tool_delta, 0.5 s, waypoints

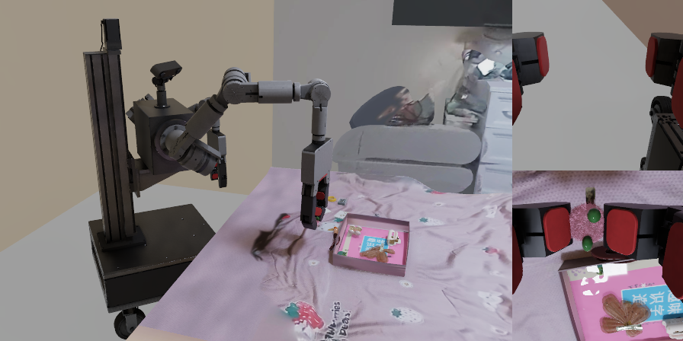R 201 760 1556, 0 100 0, 46 0 89, 6. L -211 1019 2614, 2 100 -1, 38 -1 -92, 106. Base. Head -52 38. Camera 859, 0 34 94, 100 0 0

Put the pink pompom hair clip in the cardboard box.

R375520501498481483494 L500500500 B500500500 E500500
